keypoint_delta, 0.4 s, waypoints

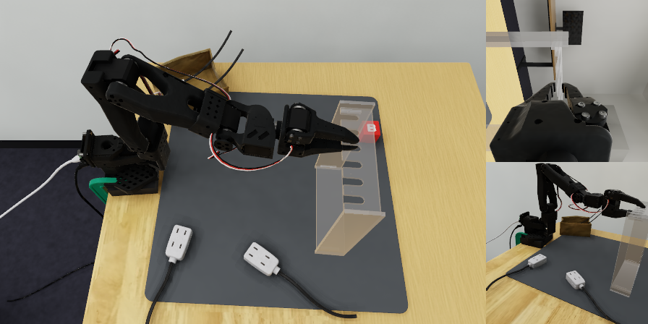R 133 385 229, 99 0 -17, 0 -100 0, 7. Camera 578, 0 89 45, 100 0 0

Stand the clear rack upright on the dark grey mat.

R500508502500495500500508500
